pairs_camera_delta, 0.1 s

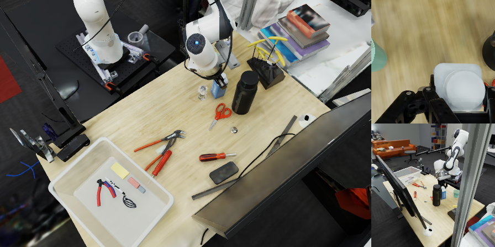R 162 -191 1144, 38 23 90, 42 82 -39, 52. Camera 1029, 0 -46 -89

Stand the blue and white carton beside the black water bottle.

position x=+0 y=+10 z=-6 rotation rx=-1.5 ry=+1.1 rz=-0.1 grip=-39
